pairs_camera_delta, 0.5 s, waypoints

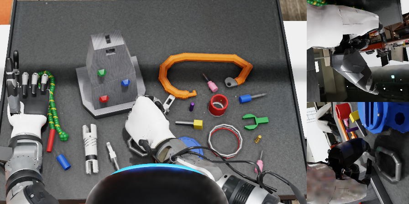R 4 45 913, 25 -7 97, -85 -49 18, 13, tips 5 86 180, -5 117 177, -14 82 116, -32 84 115, -51 89 116. L -273 -85 847, -15 -95 -26, 17 23 -96, 96, tips -2 -37 184, -9 -154 179, -21 -81 116, -38 -83 114, -56 -87 113. Camera 861, 3 -42 -91

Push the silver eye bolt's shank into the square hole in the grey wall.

R: position x=+0 y=-24 z=-44 rotation rx=+0.7 ry=-0.4 rz=+0.1 grip=-13 thumb thumb_x=+0 thumb_y=-1 thumb_z=+0 index index_x=+0 index_y=+0 index_z=+0 | L: position x=+0 y=+0 z=+0
